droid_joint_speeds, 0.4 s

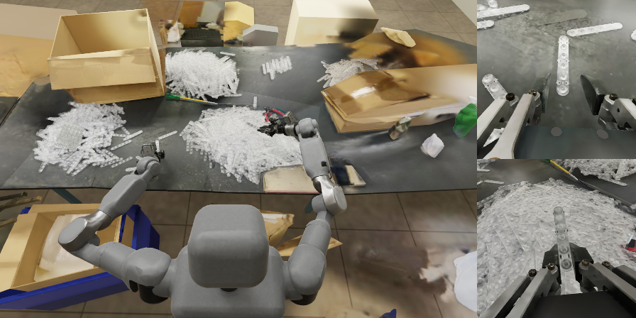R joints 8 60 -17 44 24 -27 -59, 779 -137 101, 45 67 -59, 83 -55 1, 17. L joints 8 -29 30 -94 -98 26 -47, 660 414 31, 74 19 -64, 25 -97 1, 40. Camera -104 -6 1140, 55 -2 -83, 2 -100 3

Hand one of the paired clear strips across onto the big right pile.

[-0.03, 0.00, 0.00, 0.00, 0.00, 0.03, 0.03, 0.97, 0.00, 0.00, 0.00, 0.00, 0.00, 0.00, 0.00, 0.53]
